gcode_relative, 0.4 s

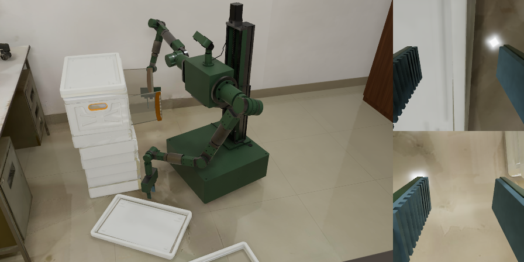R 187 -614 316, 17 31 -94, 92 -39 4, 45. L 522 50 121, -1 0 -100, -75 -66 0, 55. Base. Head -9 49. Camera 1103 1531 1666, -43 -70 -56, -85 52 0

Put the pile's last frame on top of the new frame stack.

T1 G91 G1 X0.1 Y-0.5 Z-4.3 A0.0 B0.0 C0.0 S43.4
T2 G91 G1 X-0.2 Y0.4 Z-4.6 A0.1 B0.1 C0.1 S54.8
